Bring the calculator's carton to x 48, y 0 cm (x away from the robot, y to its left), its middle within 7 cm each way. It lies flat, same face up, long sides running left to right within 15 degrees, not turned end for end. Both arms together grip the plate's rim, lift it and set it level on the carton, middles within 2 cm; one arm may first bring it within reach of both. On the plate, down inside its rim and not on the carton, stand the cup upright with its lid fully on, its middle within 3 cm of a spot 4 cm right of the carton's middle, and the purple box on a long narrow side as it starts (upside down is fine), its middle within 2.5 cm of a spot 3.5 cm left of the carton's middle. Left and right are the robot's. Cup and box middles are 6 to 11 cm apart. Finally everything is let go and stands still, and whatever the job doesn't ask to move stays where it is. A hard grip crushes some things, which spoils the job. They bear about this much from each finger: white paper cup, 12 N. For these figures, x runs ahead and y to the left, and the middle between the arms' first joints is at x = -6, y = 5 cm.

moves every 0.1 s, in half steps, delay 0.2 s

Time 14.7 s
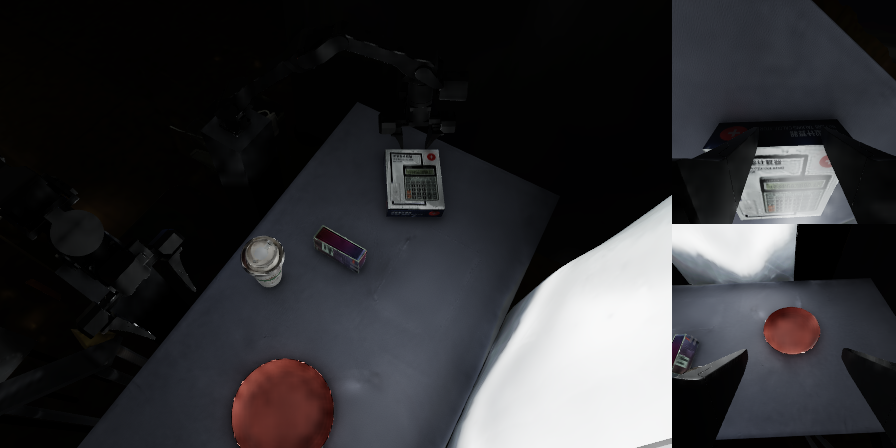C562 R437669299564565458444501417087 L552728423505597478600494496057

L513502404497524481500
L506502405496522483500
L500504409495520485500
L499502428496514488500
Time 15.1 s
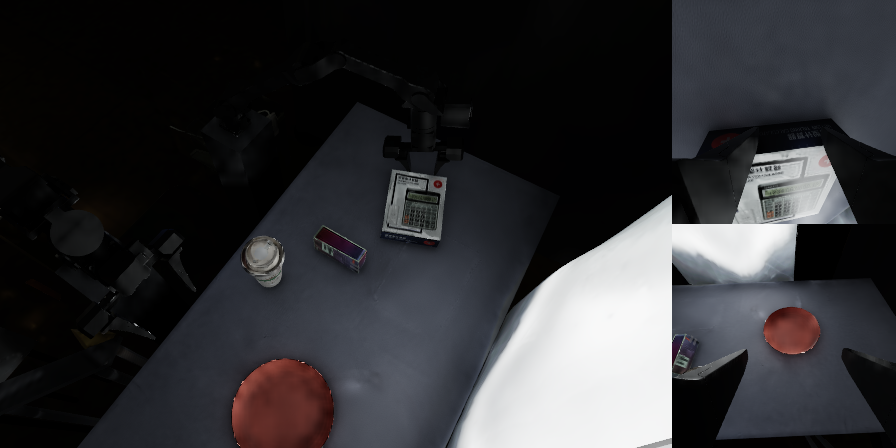C562 R437669299564565458444501417087 L555729404514596475596481480057

L497502445497510490500
L497502471500506496500
L499500491
hold
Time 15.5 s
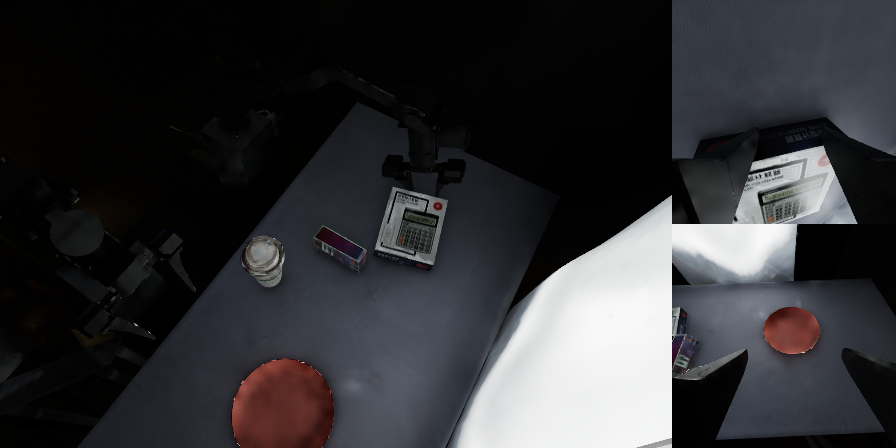C562 R437669299564565458444501417087 L555730391519594471592473471057

hold
hold
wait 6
L494498504500500500477
L486494507500500500477
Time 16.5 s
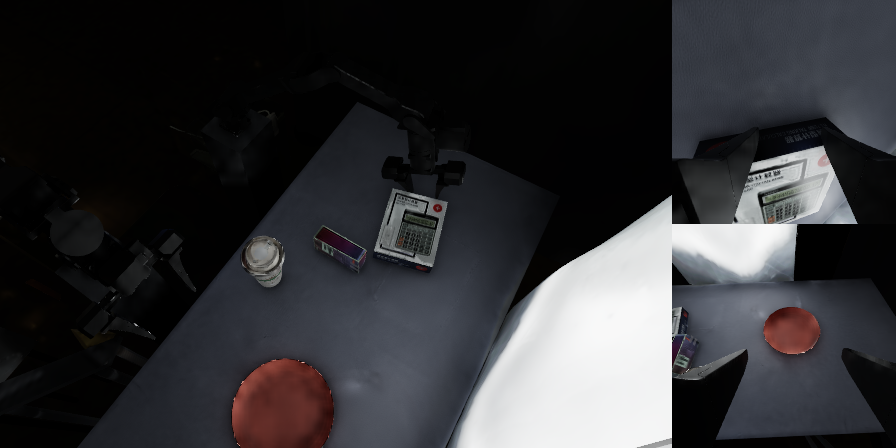C562 R437669299564565458444501417087 L555730390519594471592473471057

L484494491500498500491
L485498472500498500509
L484498450498500499500
L482498439
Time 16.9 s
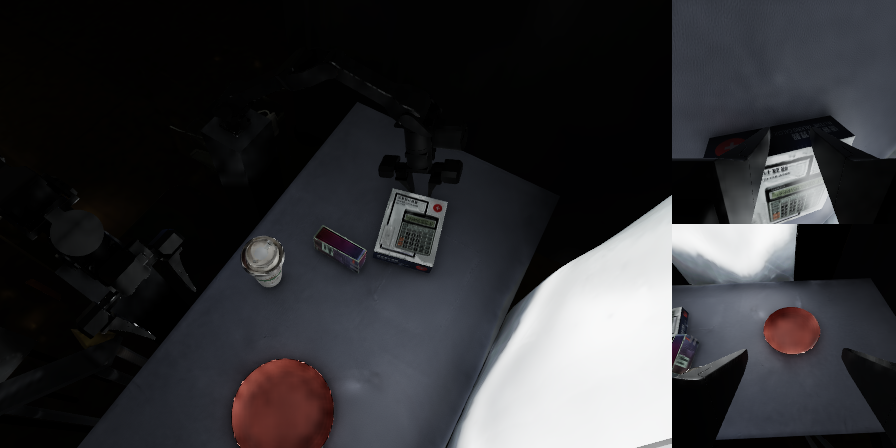C562 R437669299564565458444501417087 L553729390519594471592473471035

L483498426497504492500
L486502419496508490500
L489502416494512487500
L491498416494516487500
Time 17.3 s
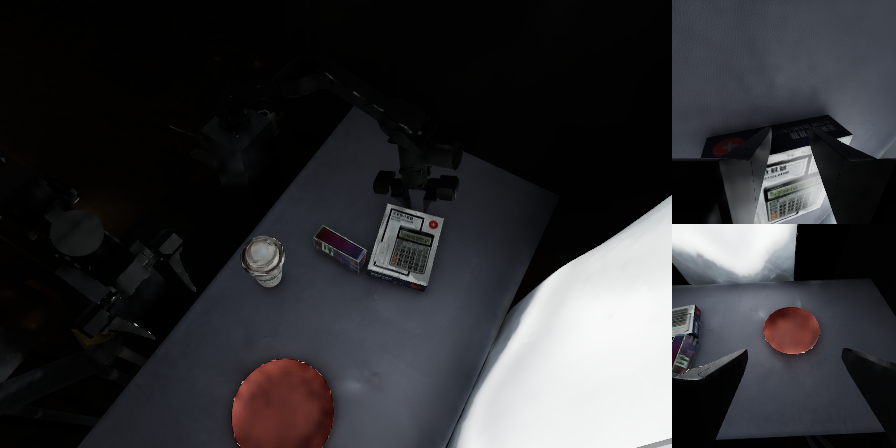C562 R437669299564565458444501417087 L549729377521593470590470470034

L488500417495516485500
L486500419493514484500
L482502428499524482500
L482502439505532478500
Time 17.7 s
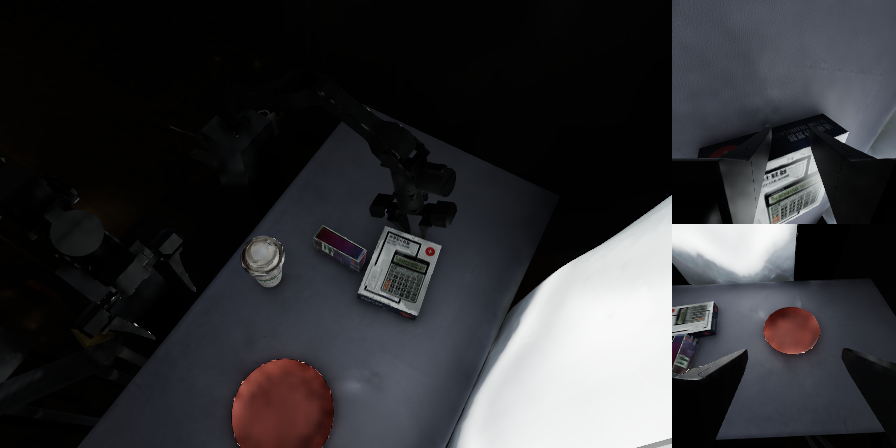C562 R437669299564565458444501417087 L547729361526589464583460462034

L483502452511540474500
L485504464516544472500
L483502467519546469500
L483502467519546469500
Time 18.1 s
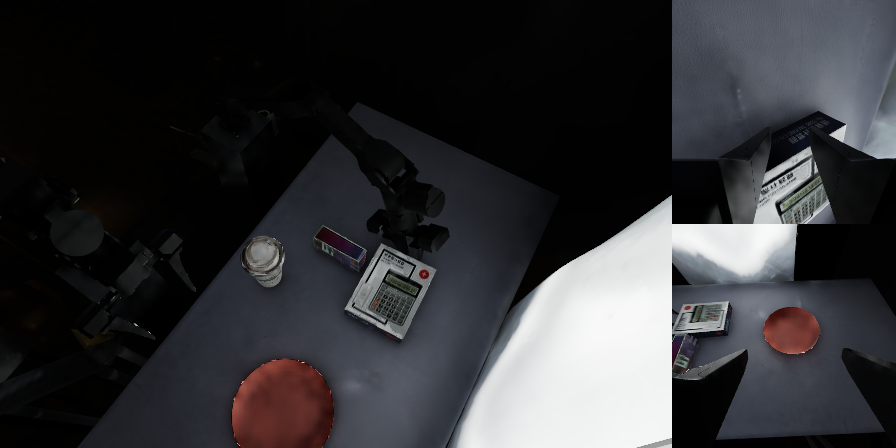C562 R437669299564565458444501417087 L544730349531586460565450443034

L484500465519544469500
L485494464517546468500
L485498464519544469500
L485498464519544469500
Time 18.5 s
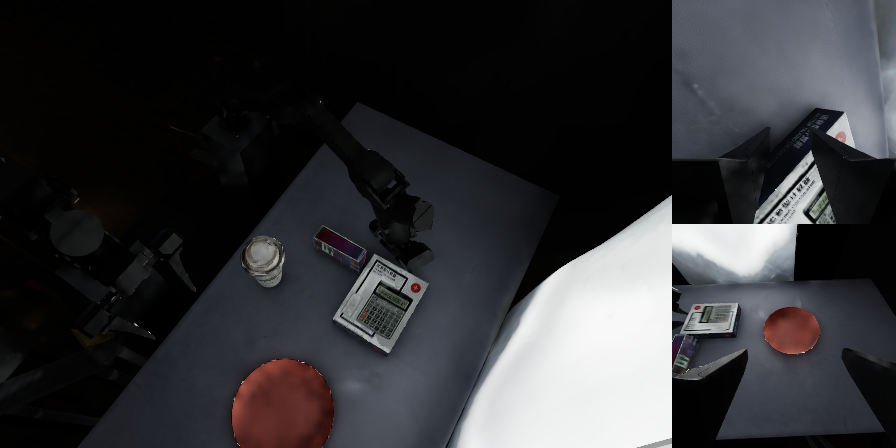C562 R437669299564565458444501417087 L541730343535584460531449420034

L485498464518542471500
L486496464518540471500
L493498480509522482500
L499500493502508494500
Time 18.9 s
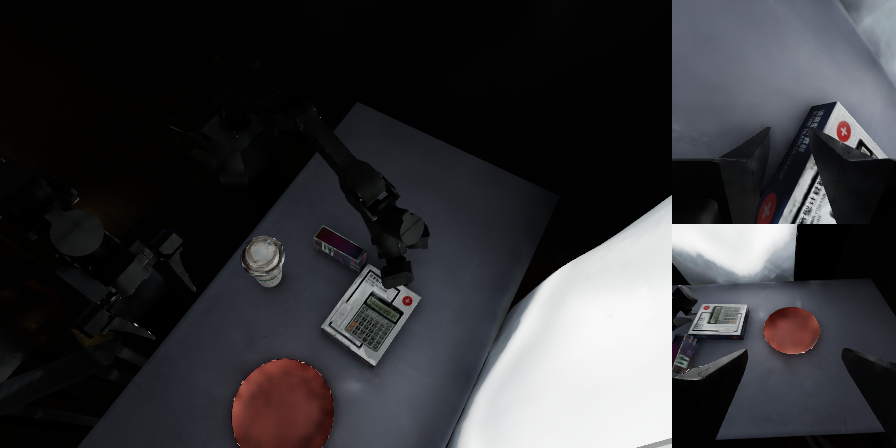C562 R437669299564565458444501417087 L538729335539582458494457410034

hold
hold
hold
hold
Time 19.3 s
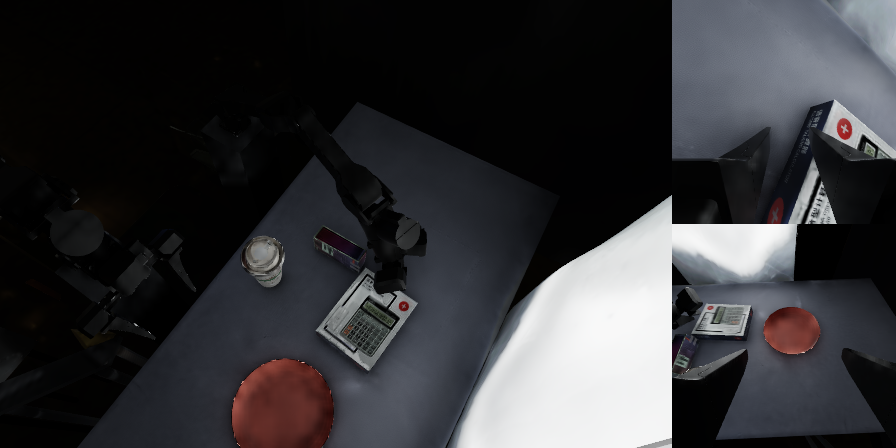C562 R437669299564565458444501417087 L537729334540581457486460410034

hold
R506526481502504501460 L504498510500498500494
R511552461504508500460 L507492516500500500494
R517580442513514499460 L492470514500502500500
R520596435524518499477 L477444510499504497500
R520602428531520498500 L442442489497514497500
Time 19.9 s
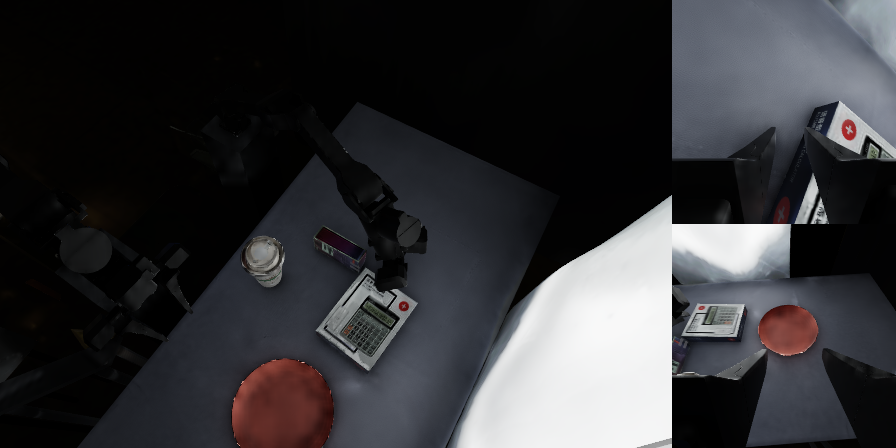C562 R439676294562566457441503419039 L537728336540582458486460409027

R522600431534518496500 L416454472497524497500
R522598429536518497500 L392472458496532498500
R522598431540520497500 L383480448494536498500
R520596430539520499500 L384492444498538499500
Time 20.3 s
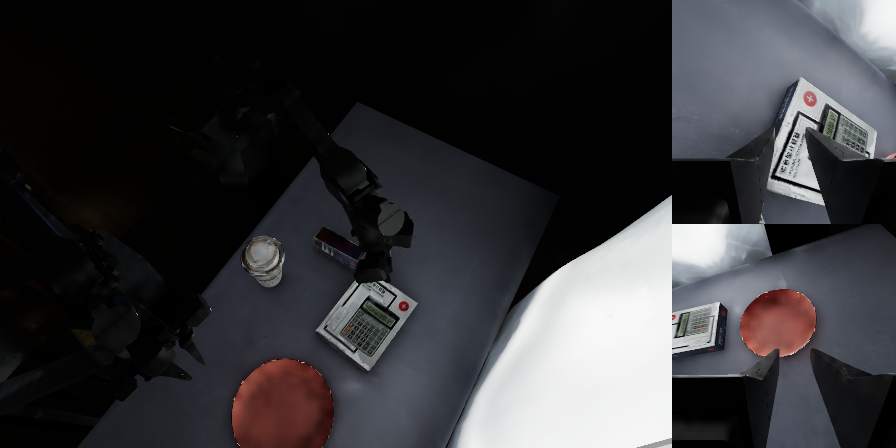C562 R443696280557574464431520431028 L525718332536580452475458413028

R518594430538520498500 L383502444502538501500
R517580438529516497500 L384508444505538504500
R516570450525512497500 L387516443507538505500
R518552466516506498500 L401516451507532505500
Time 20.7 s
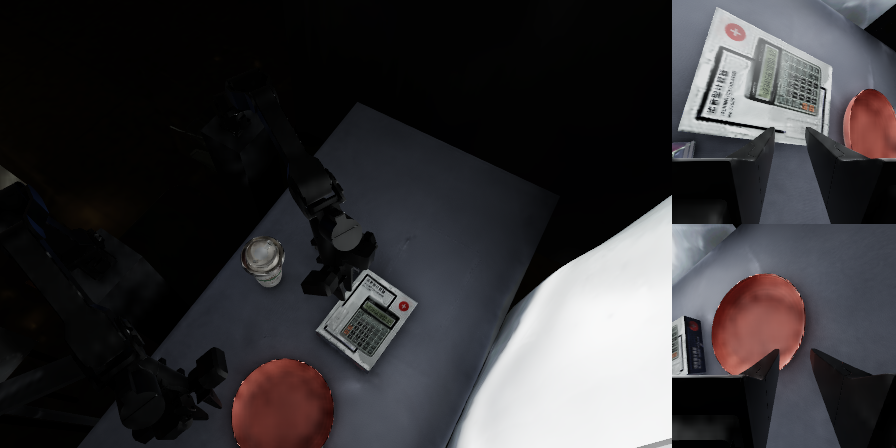C562 R446715266554581476422537449028 L502717321522579443453457422028

R519540480511502500500 L416516464506524502500
R512520492 L446526478504514502500
R503506497 L471534486500506500500
L491526494
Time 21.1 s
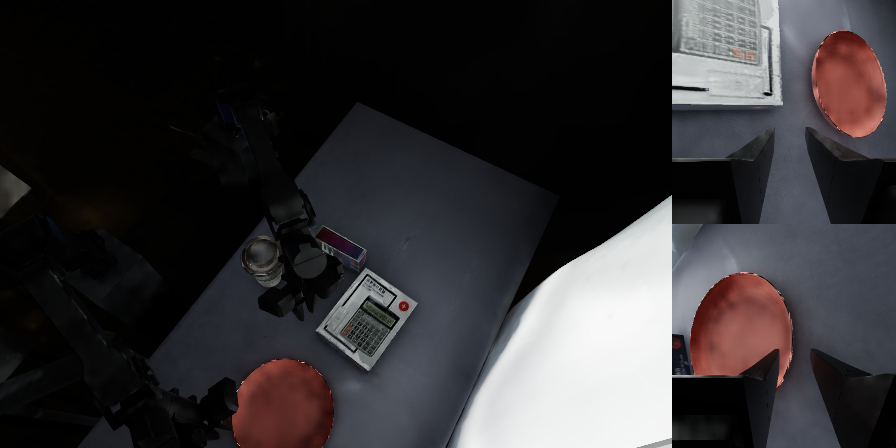C562 R449725260553583483420542457028 L483720312508582443440459432028

L498510499
hold
hold
hold
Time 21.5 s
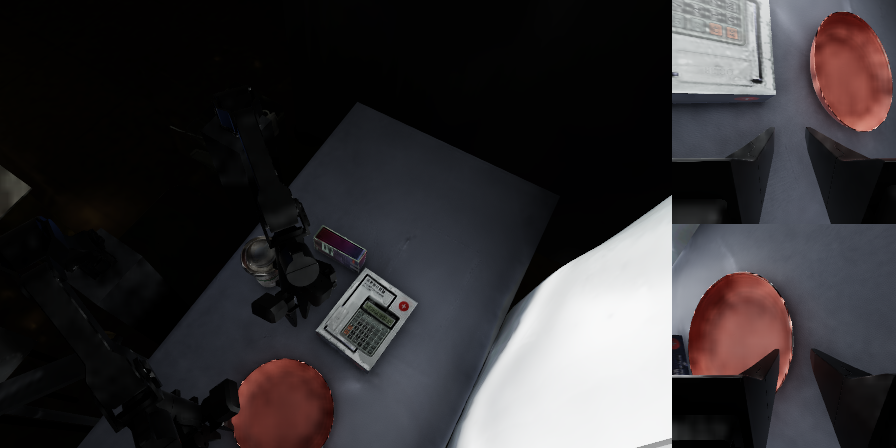C562 R449726260553583483420542457028 L481724311506582443438458433028

hold
R506506500
R510514496
R518524492
R523530492
R518524492
R514518493
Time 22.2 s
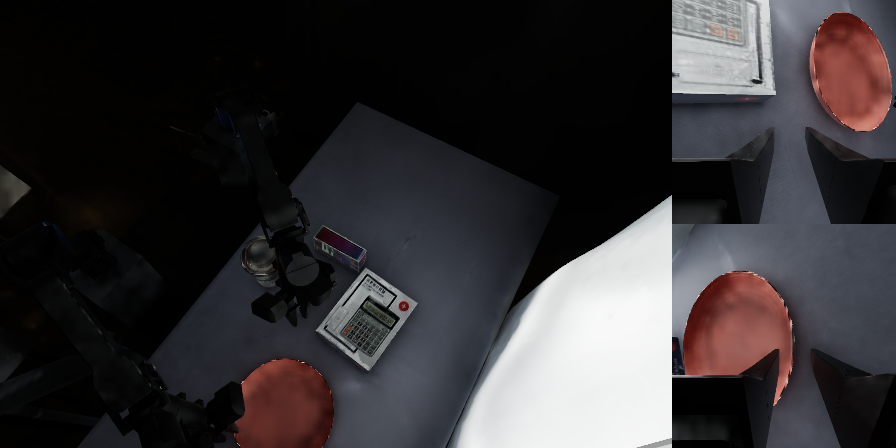C562 R452729259553583483420542457028 L481724311507582443438458433028

R508510497
R503504499
hold
hold
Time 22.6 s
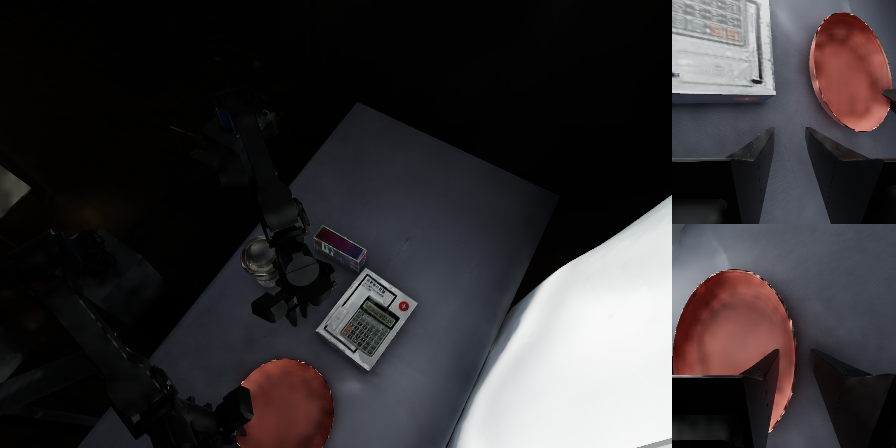C562 R454732258553583483420542457028 L481724311507582443438458433028

hold
R500500500500500500471
R500500500500500500471
R498500499500502500487
hold
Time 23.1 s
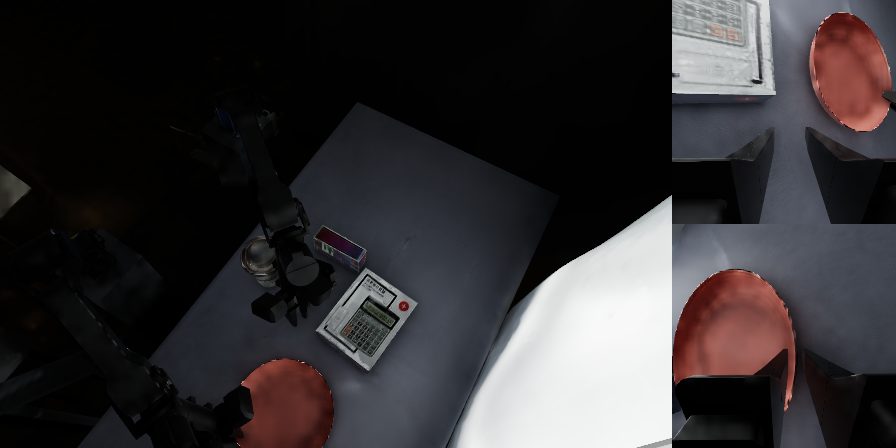C562 R454732258553583483420542457008 L481724311507582443438458433028

R491502516
R488502536
R480502554
R476502564
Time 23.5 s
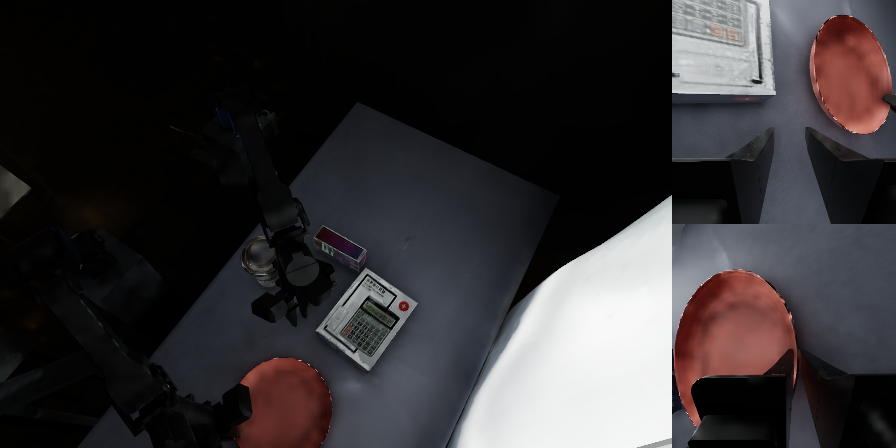C562 R453732260553583483420542457003 L481724311507582443438458433028

R474504563
R478504560
R480502548
R484500539
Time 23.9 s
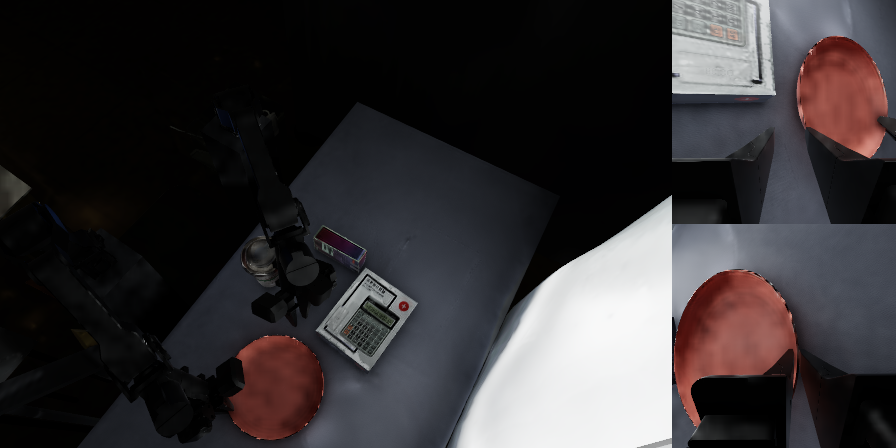C562 R449732272553583483420543457004 L481724311507582443438458433028

R492500520
R497502507
hold
hold
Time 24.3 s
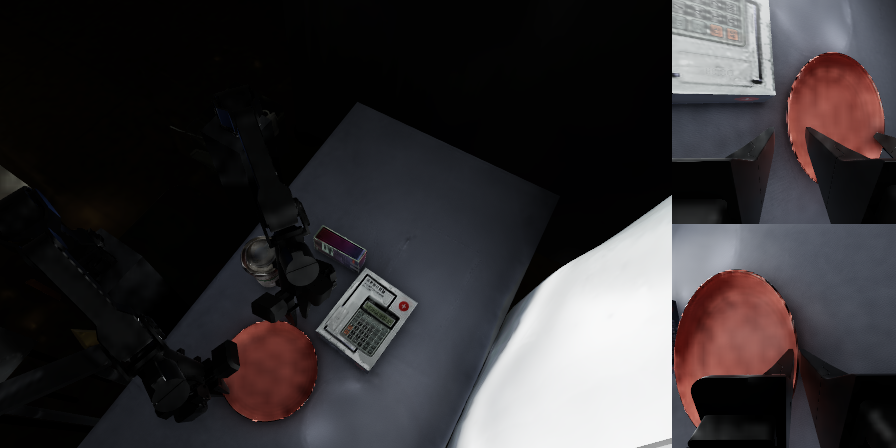C562 R446732278553583483420543457004 L481724311507582443438458433028

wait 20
L502504496
L500512494
L501518487
L500524483
L502528479
L502528479
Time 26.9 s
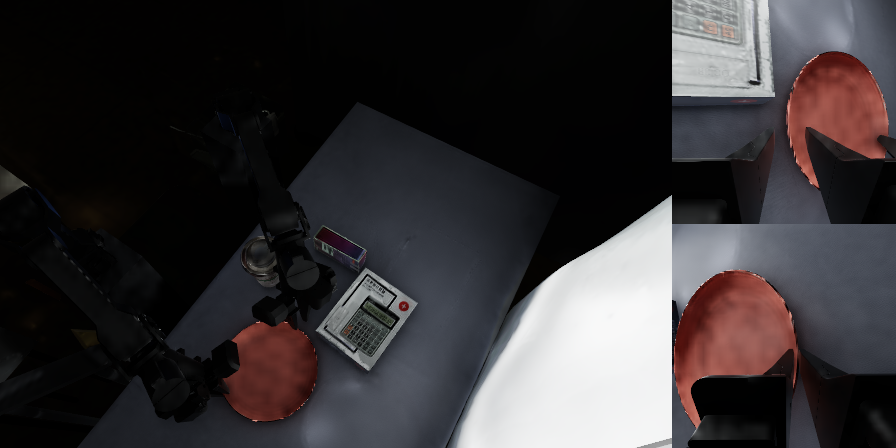C562 R446732278553583482420543457003 L481726310507582443438458433028

L500520485
L502514490
L499506493
L499502497
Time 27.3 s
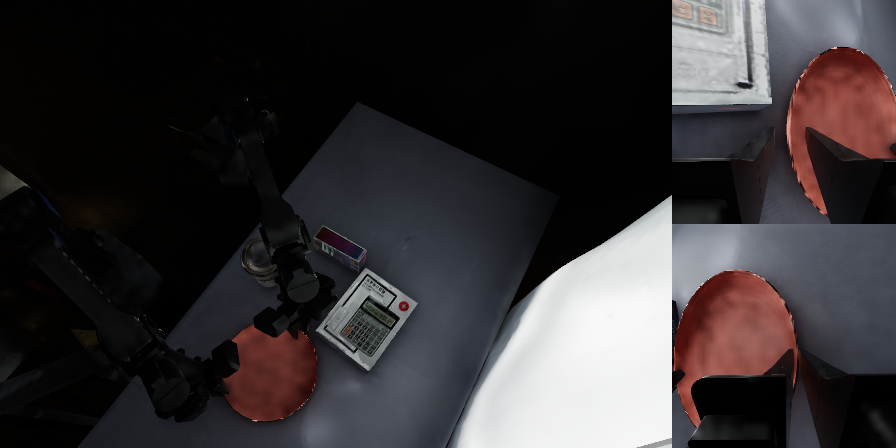C562 R446732278553583482420543457003 L481731306507582443438459433028

hold
hold
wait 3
L500502500500500500472
L500502500500500500472
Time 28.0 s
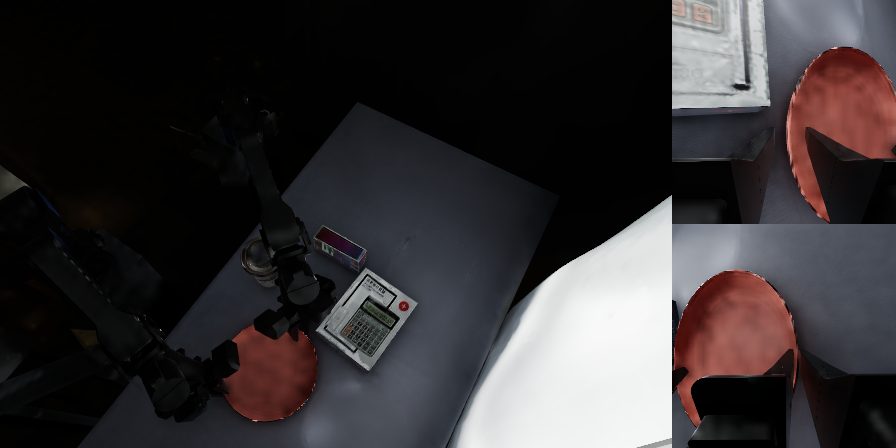C562 R446732278553583482420543457003 L481732306507582443438459433028

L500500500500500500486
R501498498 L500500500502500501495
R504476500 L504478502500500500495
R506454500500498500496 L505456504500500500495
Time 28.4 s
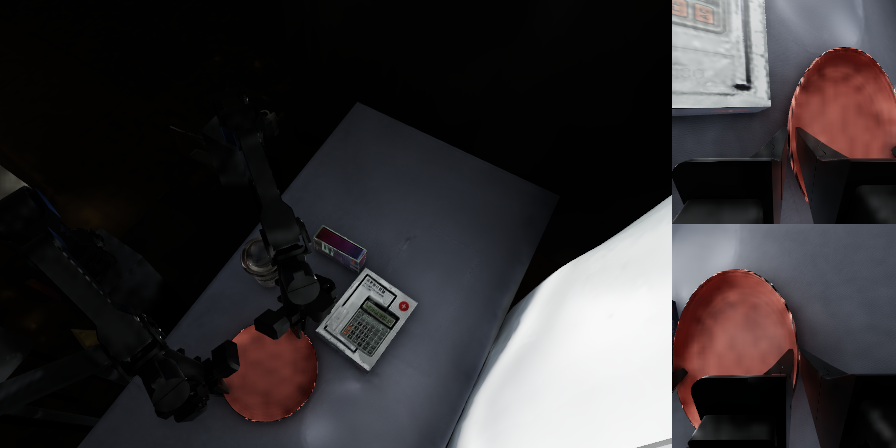C562 R446732278553583482420542457003 L481731306507582443439458433005

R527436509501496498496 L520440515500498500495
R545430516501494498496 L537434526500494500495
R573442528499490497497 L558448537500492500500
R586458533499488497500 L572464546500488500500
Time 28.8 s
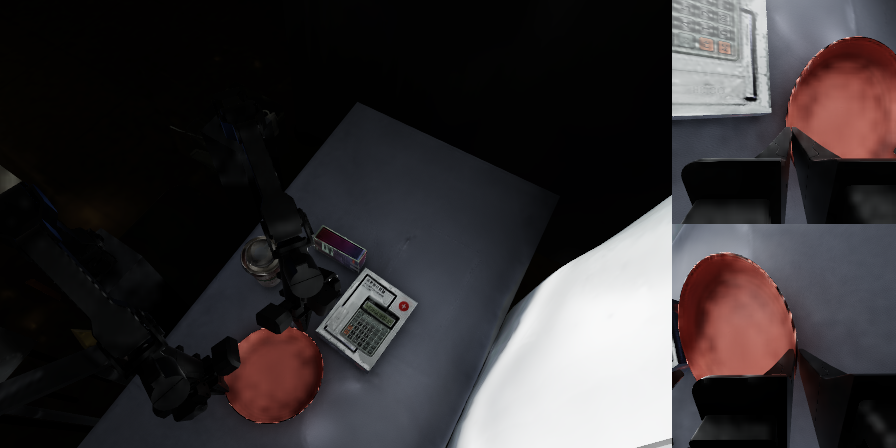C562 R449724279553583484420542456001 L484723308508582444440459431000

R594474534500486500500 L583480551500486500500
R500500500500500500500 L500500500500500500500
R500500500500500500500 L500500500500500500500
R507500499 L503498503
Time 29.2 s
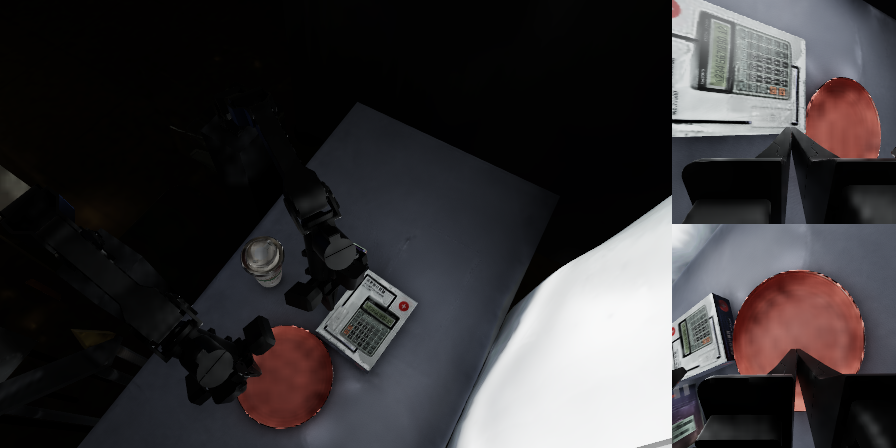C562 R464717285555583488425542450000 L497716316512582444445459427000

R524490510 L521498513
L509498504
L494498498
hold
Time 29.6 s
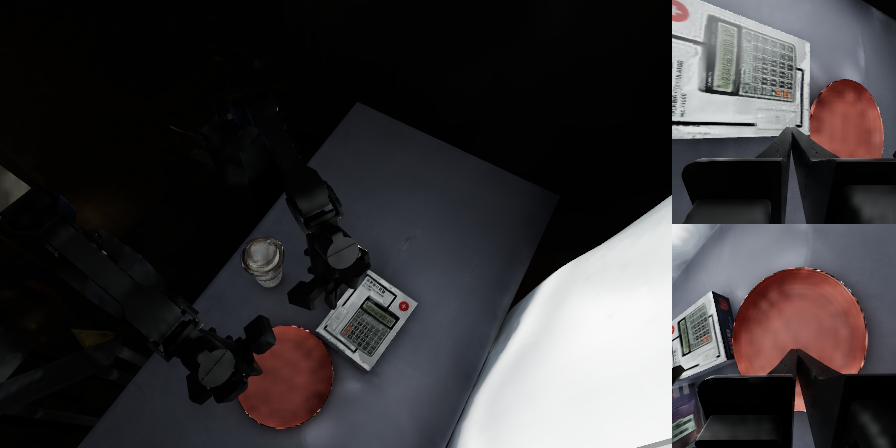C562 R464718285554583488424542450000 L497717316512582445445459427000

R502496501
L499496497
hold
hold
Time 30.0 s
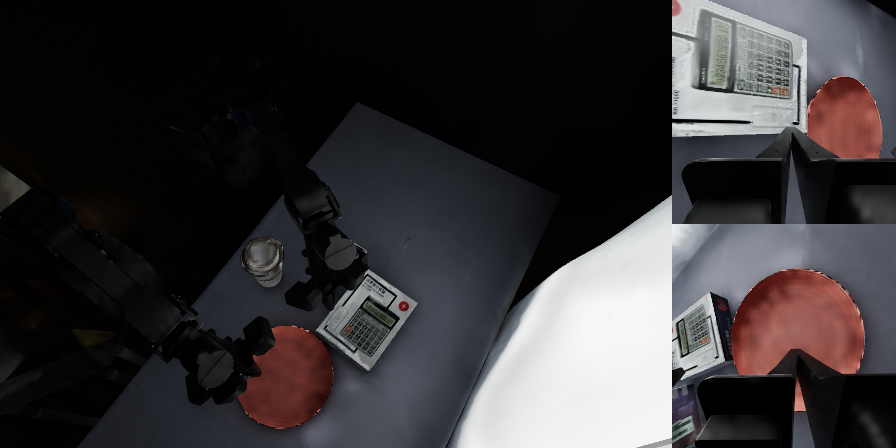C562 R464718285554583488424542450000 L497717315512582444445459427000

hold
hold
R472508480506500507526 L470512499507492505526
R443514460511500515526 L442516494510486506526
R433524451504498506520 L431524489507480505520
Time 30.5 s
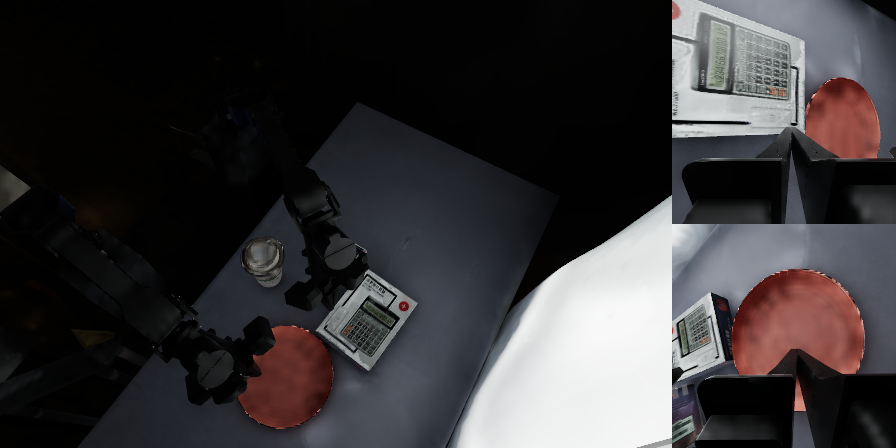C562 R463718285554584488424542451003 L496716315512582445445459427003

R440526452493496491500 L438526483499478502500
R469530464487494484500 L464530481496480500500
R493530474484492485500 L484530476494484500500
R506520491490494492500 L499518487496492500500
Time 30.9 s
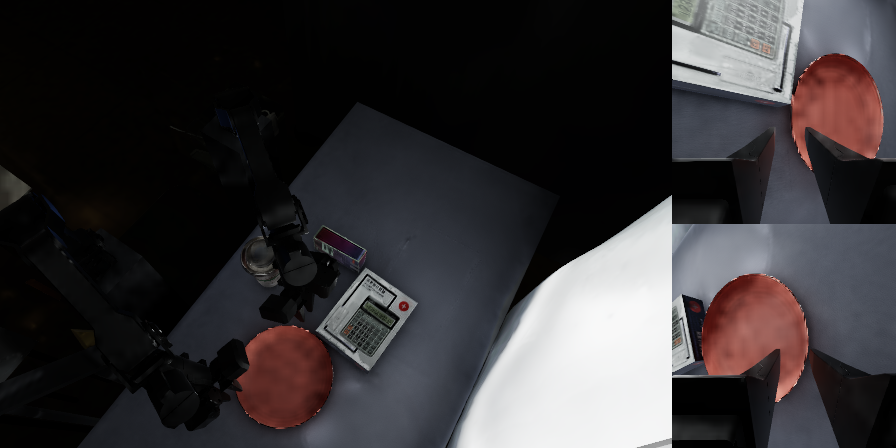C562 R452722275554584489425542450026 L483721313517584449456460419027

R503510499 L502506496
hold
hold
hold
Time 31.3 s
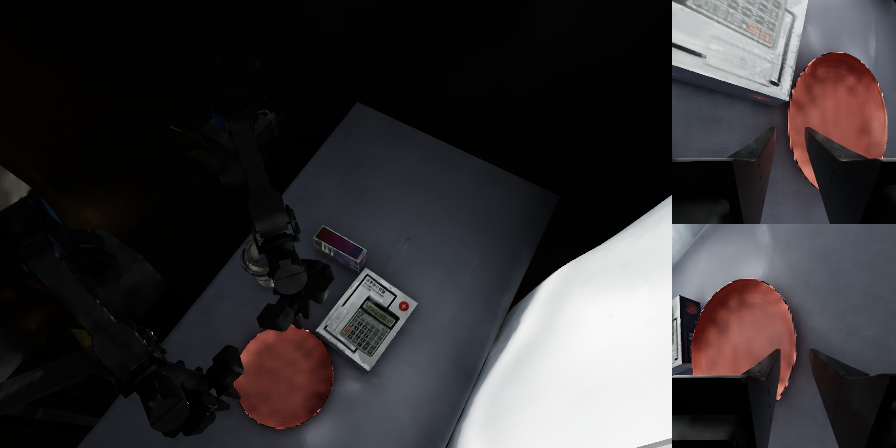C562 R452725273559580487429543445026 L483725311520583448461459418026

hold
R504506500 L502504496
R507512499 L503512493
R514524497 L503524486
R520530493 L503534482
R517526494 L502528484
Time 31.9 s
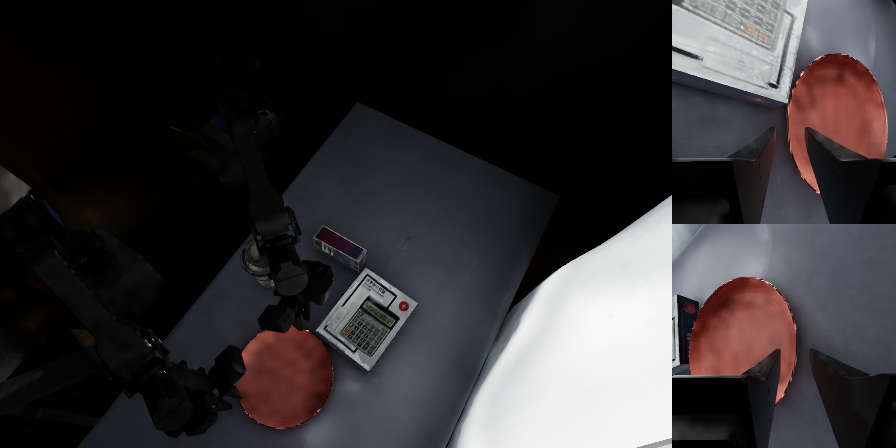C562 R453727273558580487429543445026 L483726310520583448461458418026

R512518496 L501520487
R507508499 L500508494
L501504498
hold
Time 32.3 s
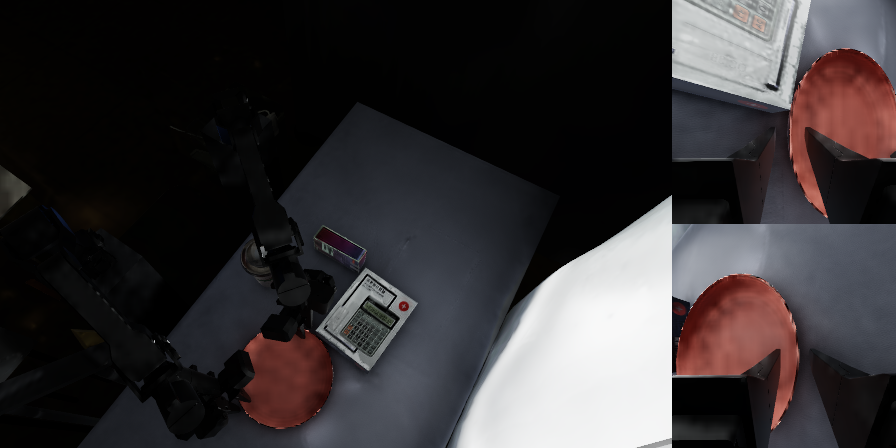C562 R456732272558580487429543445026 L484731307520583448460459418026

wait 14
L499504502
hold
hold
hold
hold
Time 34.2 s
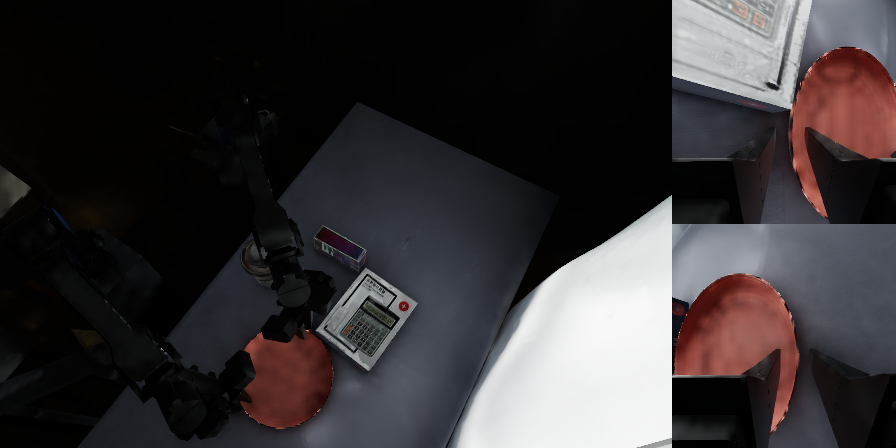C562 R456732272558580487428543445026 L484731307520583448460459418026

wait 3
R498502499500500500474 L499500497500500500473
R500504500500500500474 L497502497500500500473
R500504500500500500488 L497502497500500500488
hold
hold
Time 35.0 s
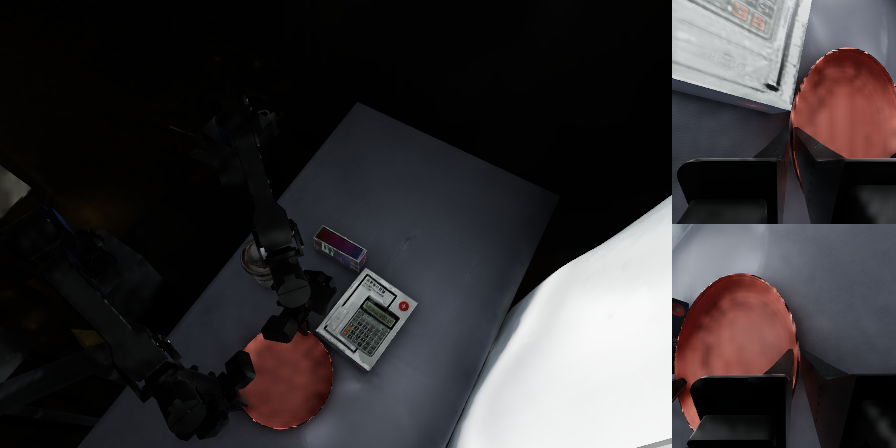C562 R456732272559580487428543445004 L484731307520583449461459418002

hold
R499482502 L499480502
R500462504 L498462504
R511444515 L509444515
R519438523 L521434524500498500498
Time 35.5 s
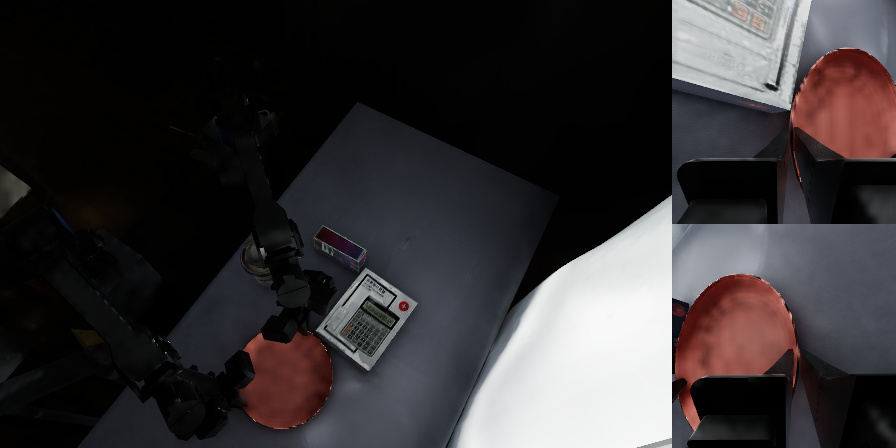C562 R456731272558580487428543445004 L484730307520584449461459418002

R546448536500496500496 L539448537500496500498
R564462543 L558464547
R577478549500496500496 L570478550499496497498
R582482548501496498496 L577484549
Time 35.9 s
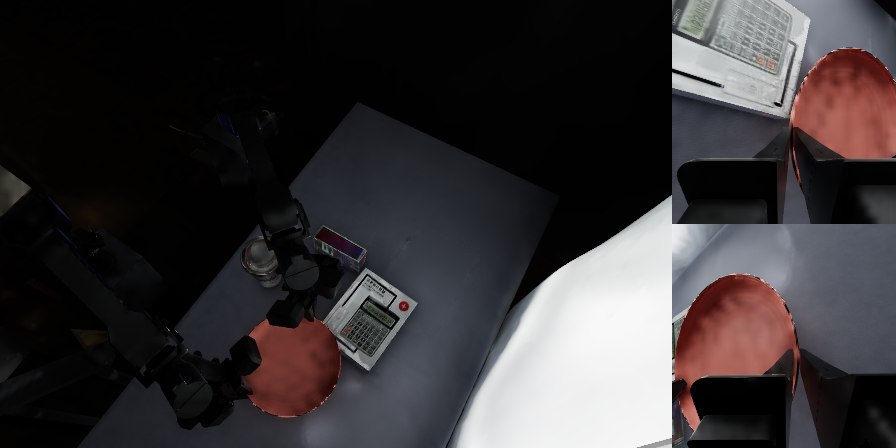C562 R462720277558580487429543444004 L489719312521584450463459417002

R583490545 L580488548
R583490545498496499496 L580492548500498500498
R583492545 L579494545
R583494545501498498496 L581494546
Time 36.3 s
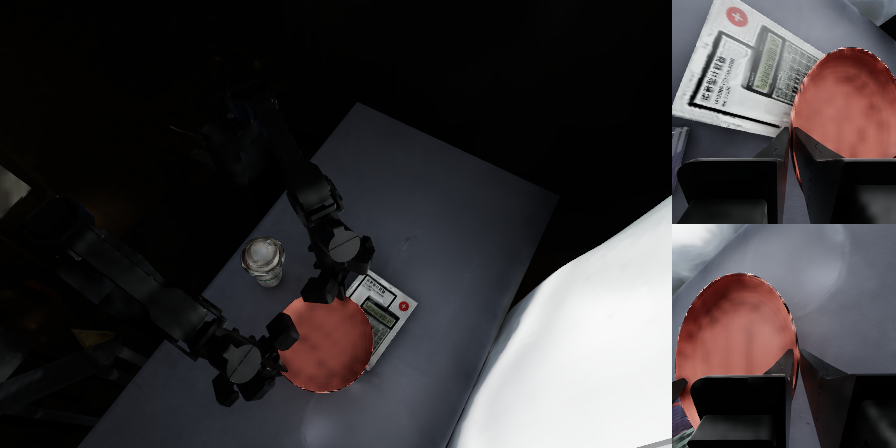C562 R478717287558580489430543443004 L505717323522584450464459416002

R578498542 L573498543500498500498
R570502539 L566502540
R549512528 L547512528
R531526519 L528526516
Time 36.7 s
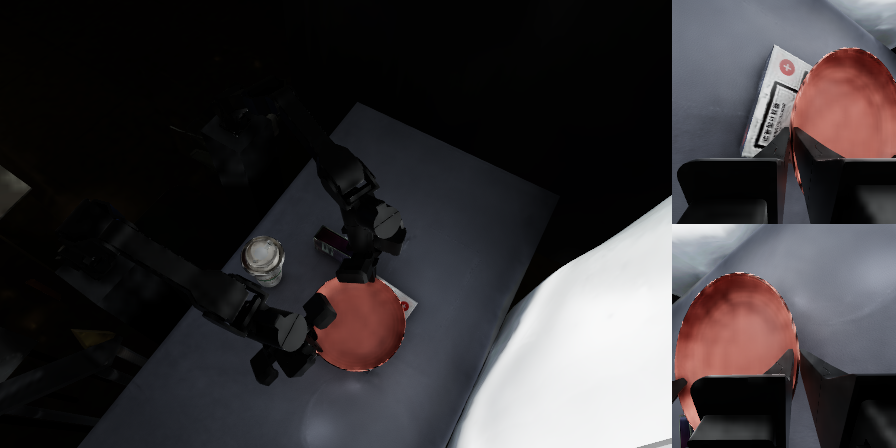C562 R494718296559580490431543442004 L520717332523584450466459415002

R514528508 L513526505
R506522500 L506524502
R503510499 L502512501
R503504499
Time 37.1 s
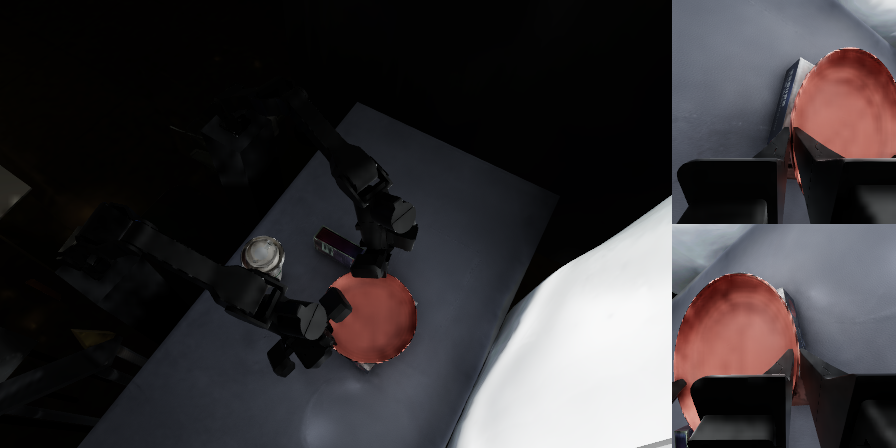C562 R499722299559580490431543442004 L526721335523584450466459415002

R501504503 L498504499
hold
L498504499
L499504502
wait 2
R500502500500498500540 L498502499501500498540
R500502500500498500540 L498502499500500500540
R479478509496498498540 L493480517505500489540
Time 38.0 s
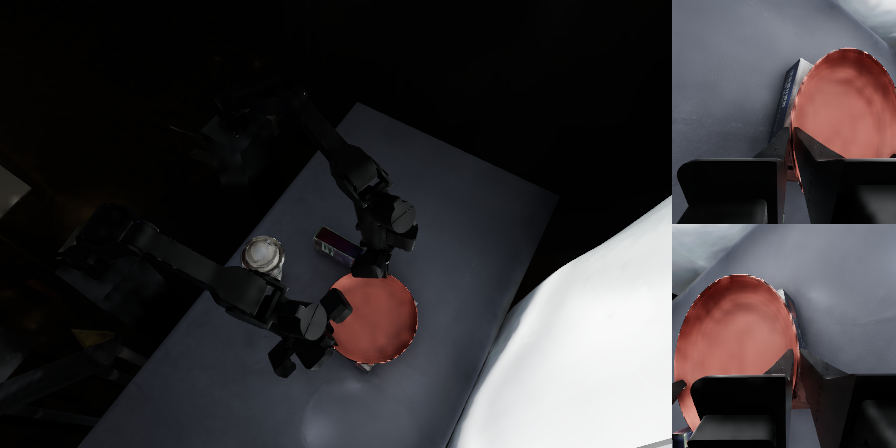C562 R500722299559580489431543442007 L526722335523583450466459416006

R457450515493496495540 L488450534505498476526
R433432531485490490535 L476444542508500464508
R421428546476484484524 L464456541509502461500
R415434560471478482500 L449474546514502456500
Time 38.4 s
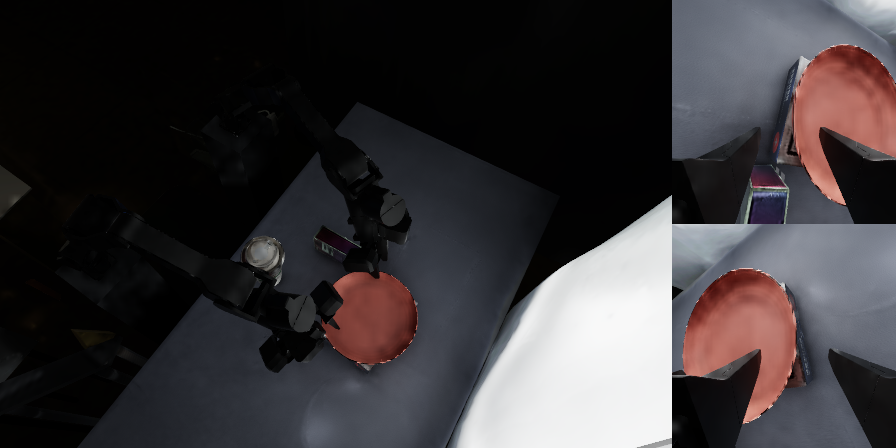C562 R494717302561579489434543439072 L523717339531583452461465415056

R413442566468476478500 L437480548516502450500
R409450569466474478500 L443488539515502458500
R408456568464474477500 L453492531512502466500
R405466569463474479500 L474508522507500477500
